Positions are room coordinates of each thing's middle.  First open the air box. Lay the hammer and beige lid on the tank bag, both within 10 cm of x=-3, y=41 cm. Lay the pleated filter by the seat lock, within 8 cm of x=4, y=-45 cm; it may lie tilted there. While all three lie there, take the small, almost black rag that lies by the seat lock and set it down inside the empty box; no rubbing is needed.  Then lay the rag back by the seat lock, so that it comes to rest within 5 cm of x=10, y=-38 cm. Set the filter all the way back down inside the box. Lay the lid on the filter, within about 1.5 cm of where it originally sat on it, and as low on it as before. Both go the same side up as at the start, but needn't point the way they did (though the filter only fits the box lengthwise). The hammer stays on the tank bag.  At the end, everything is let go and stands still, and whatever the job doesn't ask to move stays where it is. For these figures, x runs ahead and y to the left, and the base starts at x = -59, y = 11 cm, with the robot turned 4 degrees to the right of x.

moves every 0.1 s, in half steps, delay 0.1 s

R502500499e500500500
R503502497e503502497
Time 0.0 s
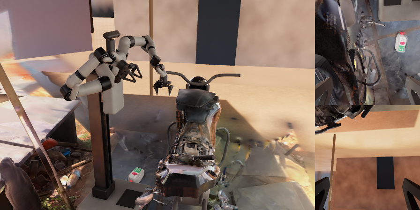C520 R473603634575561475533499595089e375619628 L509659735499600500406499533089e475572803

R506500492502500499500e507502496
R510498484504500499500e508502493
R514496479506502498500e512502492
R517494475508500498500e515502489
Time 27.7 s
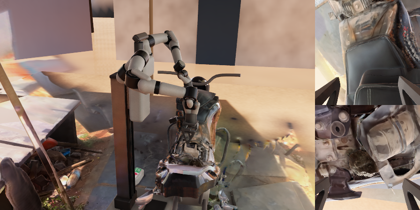C520 R541666570495599484528517594089e472587581 L556664700515599496419515557071e521560764

L496546445507536510500
L496546447507536508500
L496550447507536510500
L495548443507538510500
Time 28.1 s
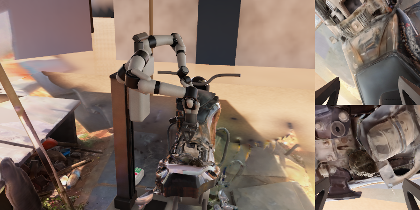C520 R541666570495599484528517594089e472587581 L556673690508600498435507576071e532564754

L497546442505536511500
L494546445505536511500
L496548445507536508500
L496548445507536508500
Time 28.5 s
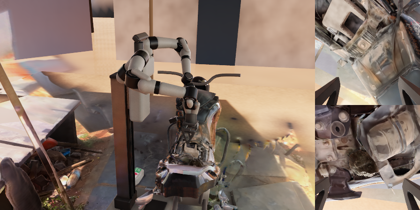C520 R541666570495599484528517594089e472587581 L556681680502600500453501588071e539571745

L495546443507538510500
L496546445507536510500
L495546443505536509500
L491548444505536511500
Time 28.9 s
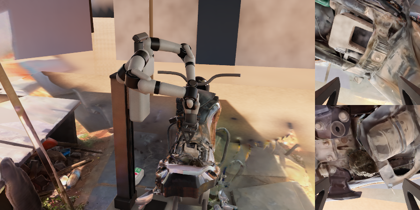C520 R541666570495599484528517594089e472587581 L556691668496600505480494598071e545580731

L492546448507534510500e512546429
L496538451506530506500e507540435
L495526462503524503500
L494522473504518505500
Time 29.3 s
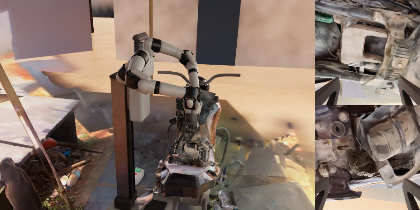C520 R541666570495599484528517594089e472587581 L555698660492599509499491600071e547588721

L499520477504516505500
L501516477503514503500
L496514480502512501500
L497510484502510501500
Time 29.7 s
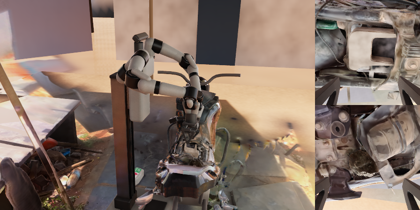C520 R541666570495599484528517594089e472587581 L555703656490599512511489599071e547593716

L500508487502508501500
L503506489502506499500
L499506490502506501500
L499506490502506501500
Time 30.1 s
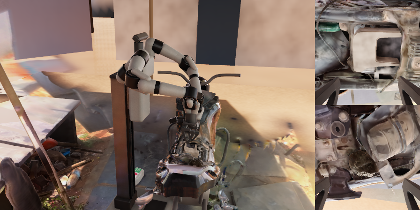C520 R541666570495599484528517594089e472587581 L555704654489599513515489598071e547595713

L501508489502506499500
L500504492
L501502496
hold
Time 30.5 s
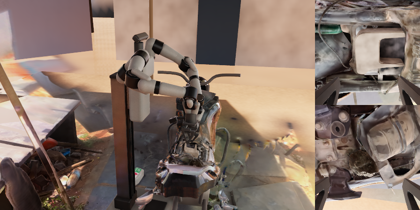C520 R541666570495599484528517594089e472587581 L555705652489599514517488598071e547597711

hold
hold
hold
hold
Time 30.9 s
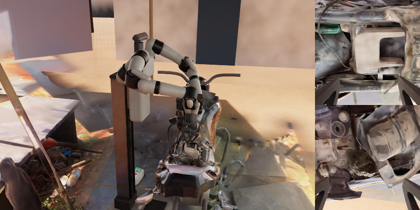C520 R541666570495599484528517594089e472587581 L555705652490598514517488598071e546597711

hold
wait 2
L499522502
L495544504
L487560506
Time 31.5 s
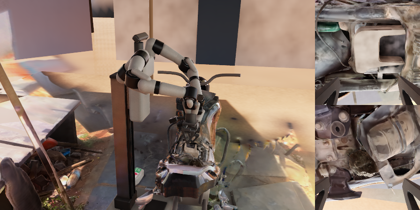C520 R541666570495599484528517594089e472587581 L556709653491598515517487598071e546600710

L487562504501500502500
L485566507
L485566507501498502500
L485556505
